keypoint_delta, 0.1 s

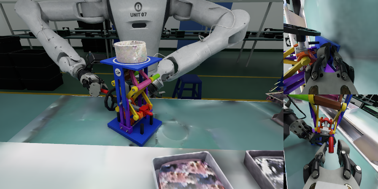R -161 261 497, 74 25 -63, -57 -26 -78, 34. L -50 365 522, -69 61 -39, 22 69 69, 0. Camera 394, 0 49 87, 100 0 0

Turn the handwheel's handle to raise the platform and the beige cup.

R479499515497498496502501503 L506508504505506504505507503
